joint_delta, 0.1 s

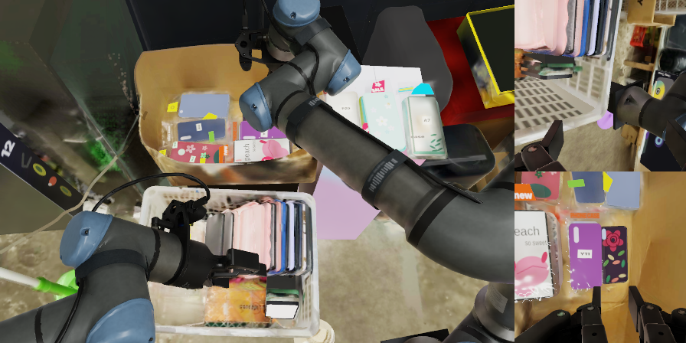R joints -60 -115 -80 -61 87 -53, 699 -84 963, 23 7 -97, 96 -16 22, 27. L joints -78 -57 -125 -109 52 23, 233 55 1031, -15 -66 -74, -2 -74 67, 87. Camera 110 58 1762, 40 -7 -91, -17 -98 0

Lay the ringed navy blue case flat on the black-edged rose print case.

R500500500500500500499 L472482480556514471501
